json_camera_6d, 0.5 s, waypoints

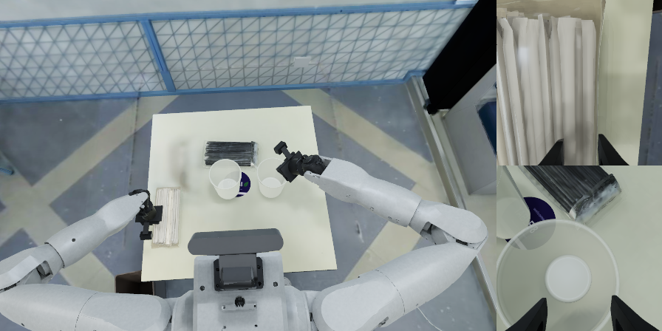R 132 2 1253, -41 -3 91, 69 -66 29, 45. L -389 236 1356, 1 53 85, -100 4 -1, 23. Camera 1386, -1 -41 -91
{"right": {"position": [0.132, 0.002, 1.253], "rotation": [-0.596, -0.749, -0.290, 0.691, -0.662, 0.291], "gripper": 0.045}, "left": {"position": [-0.389, 0.236, 1.356], "rotation": [0.042, 0.849, -0.526, -0.999, 0.042, -0.013], "gripper": 0.023}}

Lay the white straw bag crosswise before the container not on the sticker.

{"right": {"position": [0.132, 0.002, 1.253], "rotation": [-0.596, -0.749, -0.290, 0.691, -0.662, 0.291], "gripper": 0.046}, "left": {"position": [-0.394, 0.250, 1.388], "rotation": [0.041, 0.850, -0.525, -0.999, 0.041, -0.013], "gripper": 0.024}}
